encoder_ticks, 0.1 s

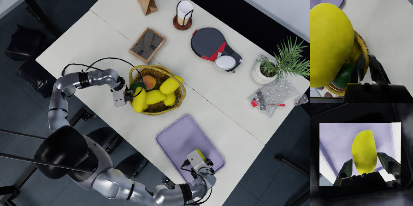R joints -41 -71 25 57 -2 -30 71, 281 -362 35, 27 18 -95, 94 -27 21, 68. L joints -69 57 -57 6 -6 -12 -72, 295 72 74, 2 -45 -89, -70 63 -33, 11. Camera 146 -216 1075, 20 18 -96, 65 -76 0
1587,1243,2337,2692,2023,1709,2854,68,1263,2692,1396,2120,1978,1914,1234,11

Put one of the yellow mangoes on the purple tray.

1600,1223,2330,2658,2043,1727,2867,68,1263,2692,1396,2120,1978,1914,1234,0
